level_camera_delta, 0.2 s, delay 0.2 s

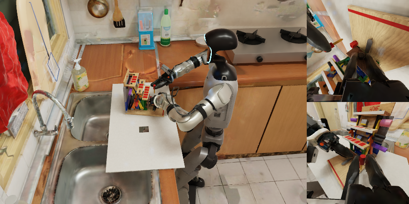R 10 829 1126, -77 18 -61, -62 0 79, 13. L -7 870 1049, -38 63 67, -8 70 -71, 15. Camera 919, 0 64 77, 100 0 0

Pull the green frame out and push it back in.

R505501503500499500487 L500500500500500500485
